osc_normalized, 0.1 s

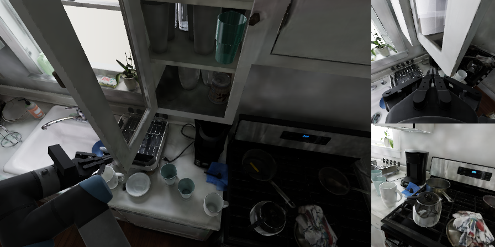R 375 313 550, 72 -45 -53, -53 -85 0, 1. Camera 148 5 1131, 59 12 -80, 20 -98 0

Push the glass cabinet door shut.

[-0.002, -0.005, -0.001, 0.000, 0.000, 0.000, 0.99]
